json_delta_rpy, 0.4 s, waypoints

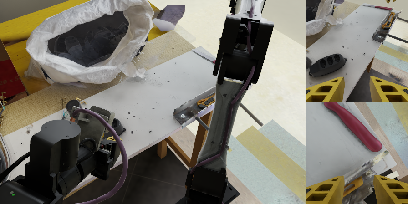R 269 -602 74, 1 -6 -100, -60 -80 4, 35. L 190 -99 192, 44 -75 -50, -86 -51 1, 29. Camera -123 2 701, 51 -37 -78, -59 -81 0

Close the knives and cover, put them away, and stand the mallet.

{"right": {"position": {"x": 28.9, "y": -16.4, "z": -5.3}, "rotation": {"roll": -5.3, "pitch": 1.5, "yaw": 22.1}, "grip": 0.38}, "left": {"position": {"x": 0.0, "y": 0.0, "z": -0.1}, "grip": 0.32}}
